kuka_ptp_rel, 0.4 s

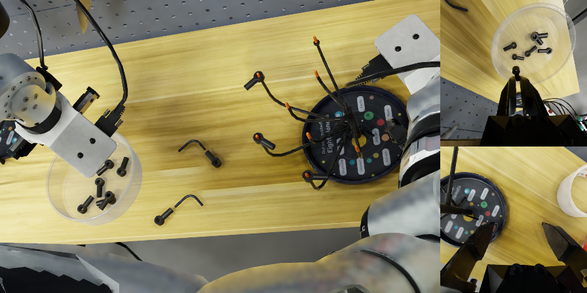R joints -44 -19 17 56 -3 24 29, 332 -162 16, 42 24 -87, 59 -80 7, 82. L joints -66 59 -97 24 12 -1 -43, 266 247 58, 8 14 -99, -85 52 1, 7. Camera -15 -215 697, 37 37 -85, 15 -93 -33

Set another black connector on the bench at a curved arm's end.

R: GRIP(81.8)
L: PTP_REL {A1 -0.52, A2 0.40, A3 -0.33, A4 -5.88, A5 1.02, A6 4.10, A7 -1.08}
L: GRIP(0.7)
